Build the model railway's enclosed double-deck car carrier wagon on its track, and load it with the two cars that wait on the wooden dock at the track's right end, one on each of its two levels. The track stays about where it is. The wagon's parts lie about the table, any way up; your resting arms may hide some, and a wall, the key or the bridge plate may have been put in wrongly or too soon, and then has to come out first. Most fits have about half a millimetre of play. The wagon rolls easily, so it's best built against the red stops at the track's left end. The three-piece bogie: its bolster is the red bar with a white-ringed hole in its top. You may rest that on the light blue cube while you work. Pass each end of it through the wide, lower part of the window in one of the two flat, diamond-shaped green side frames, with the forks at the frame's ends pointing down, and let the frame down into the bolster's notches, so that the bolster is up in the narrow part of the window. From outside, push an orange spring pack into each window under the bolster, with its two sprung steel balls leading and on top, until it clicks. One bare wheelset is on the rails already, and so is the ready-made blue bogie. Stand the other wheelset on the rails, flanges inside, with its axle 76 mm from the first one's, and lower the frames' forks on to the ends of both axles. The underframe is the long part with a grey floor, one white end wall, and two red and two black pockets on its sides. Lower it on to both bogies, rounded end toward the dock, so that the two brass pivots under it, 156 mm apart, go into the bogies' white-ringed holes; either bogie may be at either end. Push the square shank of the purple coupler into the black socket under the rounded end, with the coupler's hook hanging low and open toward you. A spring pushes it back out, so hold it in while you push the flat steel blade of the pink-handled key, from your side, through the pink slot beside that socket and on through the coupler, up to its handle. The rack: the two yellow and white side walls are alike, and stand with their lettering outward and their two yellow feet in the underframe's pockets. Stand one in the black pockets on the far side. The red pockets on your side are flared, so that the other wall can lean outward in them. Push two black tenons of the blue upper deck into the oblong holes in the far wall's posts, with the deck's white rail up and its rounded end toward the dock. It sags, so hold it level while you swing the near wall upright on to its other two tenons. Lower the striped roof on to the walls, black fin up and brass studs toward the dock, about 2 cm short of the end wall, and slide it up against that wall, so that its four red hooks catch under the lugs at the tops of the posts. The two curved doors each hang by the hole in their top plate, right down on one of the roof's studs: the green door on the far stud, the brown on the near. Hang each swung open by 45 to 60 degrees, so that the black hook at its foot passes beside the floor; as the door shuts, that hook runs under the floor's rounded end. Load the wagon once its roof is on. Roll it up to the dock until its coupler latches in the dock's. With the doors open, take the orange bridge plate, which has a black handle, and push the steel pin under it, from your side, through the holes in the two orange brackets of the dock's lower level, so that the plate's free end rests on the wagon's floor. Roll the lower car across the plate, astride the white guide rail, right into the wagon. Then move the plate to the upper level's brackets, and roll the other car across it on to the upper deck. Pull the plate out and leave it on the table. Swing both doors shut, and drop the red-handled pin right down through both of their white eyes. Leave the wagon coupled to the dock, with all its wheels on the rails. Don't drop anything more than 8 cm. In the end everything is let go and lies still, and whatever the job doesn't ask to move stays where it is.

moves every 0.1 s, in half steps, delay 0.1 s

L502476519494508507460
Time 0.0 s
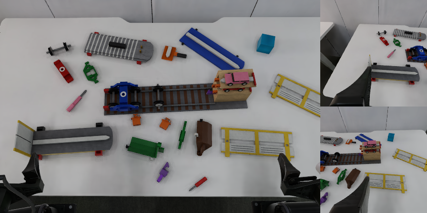C567 R579640282495555583600504503100 L419637280486550585599502516099

L505452535487518515460
L505420570481530526460
L506398598481538530473
L500400629480542533486
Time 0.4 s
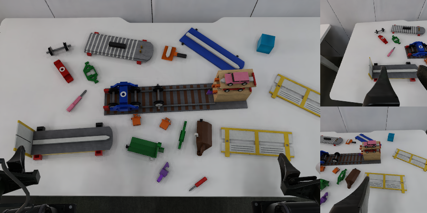C567 R579640282495555583600504503100 L420630286490558581599511505048

L493410647478542534500
L484436662480542533500
L484454671482542528500
L481484675483538525500
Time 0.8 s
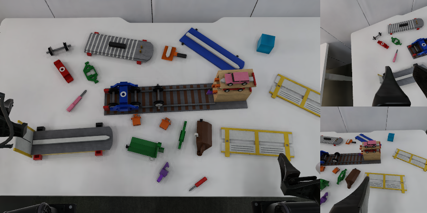C567 R579640282495555583600504503100 L418617310495569573594528479040

L477504676485536524500
L476528673486536522500
L477544672485536520500
L478562663488536518500
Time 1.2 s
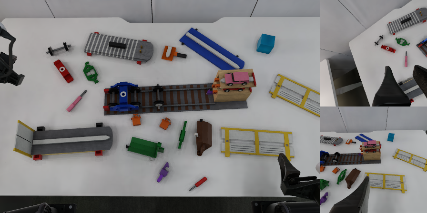C567 R579640282495555583600504503100 L413621339499578563583535457040

L477574657490534517500
L477592646491532515500
L476602638490530513500
L475616627490530513500
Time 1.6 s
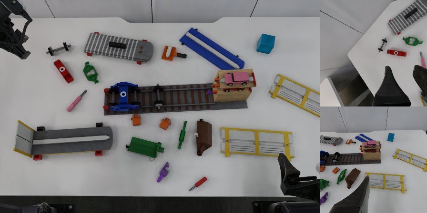C567 R579640282495555583600504503100 L409636364504584554569538438040

L476624618491530510500
L476634605493530510500
L476640594493528510500
L478646580495528509500
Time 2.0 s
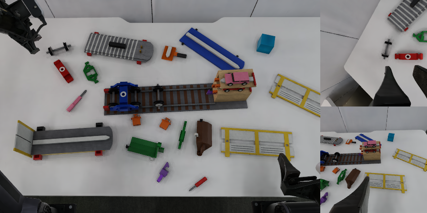C567 R579640282495555583600504503100 L405660382507588546554536423040

L481648570494526507500
L484636557496524506500
L488622547498520505500
L494588536499514503500
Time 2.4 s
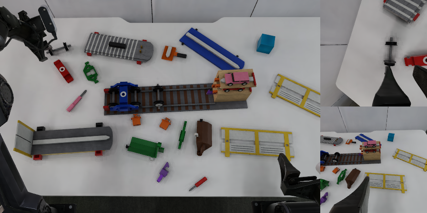C567 R579640282495555583600504503100 L403686391510591539539533414040

L498562529503510501500
L500532524
L502514519
L502502514
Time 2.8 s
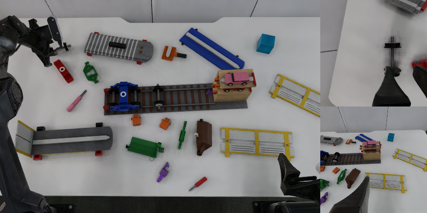C567 R579640282495555583600504503100 L402698394512592537534532411040

L503496512
L502496510
L502496510
L501496508
L501496508
L501496508
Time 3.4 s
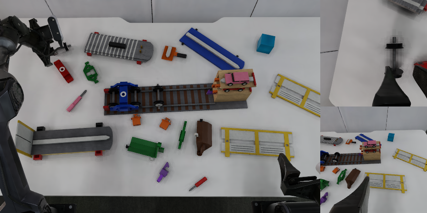C567 R579640282495555583600504503100 L402698395512592538534533412039

L502498504
hold
hold
hold
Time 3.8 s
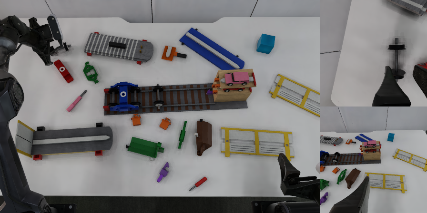C567 R579640282495555583600504503100 L402698396512591540534534412039

hold
L501510502
L502518504
L504530509
L503532512
L501522513
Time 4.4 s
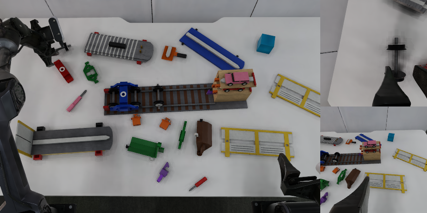C567 R579640282495555583600504503100 L402701396512591539534533412039

L501516513
L503512512
L505512511
L507512510
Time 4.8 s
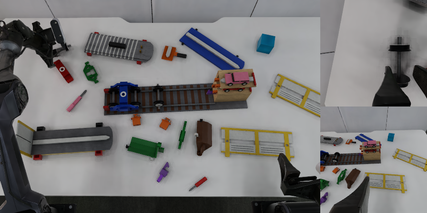C567 R579640282495555583600504503100 L402705398512591539534533412039

L507512512
L507512512
L506510508
L506506504
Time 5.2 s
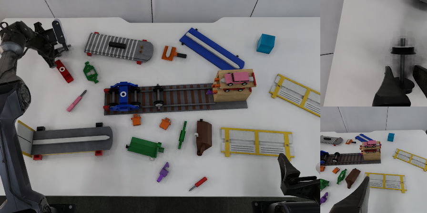C567 R579640282495555583600504503100 L402707399512591540535534412039

L505504502
L505500502
L505500502
L504500500
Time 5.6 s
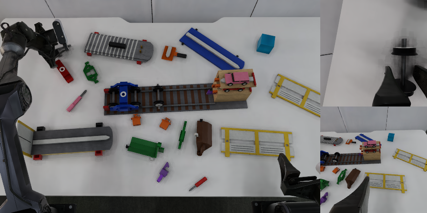C567 R579640282495555583600504503100 L402708399512591540535534412039

L506500499
L504500500498500501461
L504500498498500501461
L501500497498500501476
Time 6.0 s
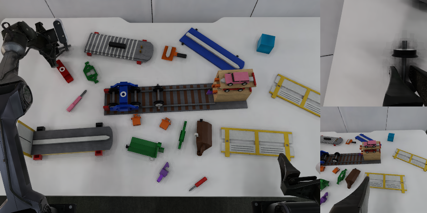C567 R579640282495555583600504503100 L403708400512591540535534413016

L498500496498500501494
L498500496497500499494
L499500498497500499494
hold
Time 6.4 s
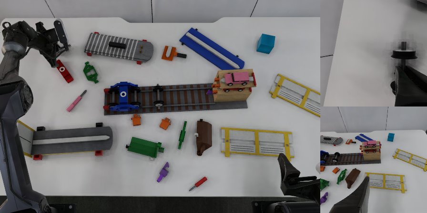C567 R579640282495555583600504503100 L403708400512591539535533412007

hold
hold
hold
L502488499500498500494
L505474498499496498494
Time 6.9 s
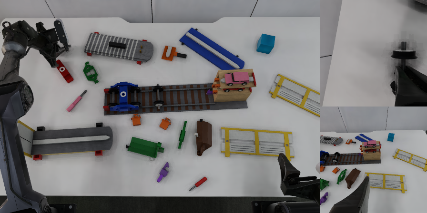C567 R579640282495555583600504503100 L403708400512592538535532412007

L532458488493486494494
L555440482488480492494
L597428477484466488494
L628422472480458485494
